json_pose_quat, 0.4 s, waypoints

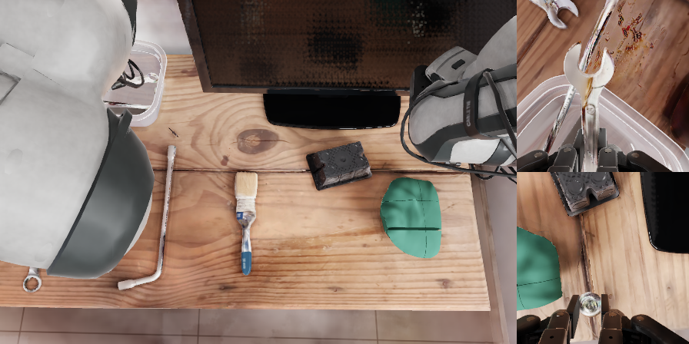R 460 -386 115, -1 -1 -100, 99 -13 0, 24. L 600 257 96, -10 28 -96, 85 52 6, 16. Camera 153 -60 884, 31 1 -95, 1 -100 0
{"right": {"position": [0.460, -0.386, 0.115], "rotation": [0.000, 0.753, 0.658, -0.004], "gripper": 0.024}, "left": {"position": [0.600, 0.257, 0.096], "rotation": [0.114, -0.482, -0.863, -0.097], "gripper": 0.016}}

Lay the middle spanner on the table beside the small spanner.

{"right": {"position": [0.460, -0.385, 0.115], "rotation": [0.000, 0.752, 0.659, -0.004], "gripper": 0.000}, "left": {"position": [0.548, 0.269, 0.221], "rotation": [0.116, -0.482, -0.863, -0.097], "gripper": 0.000}}
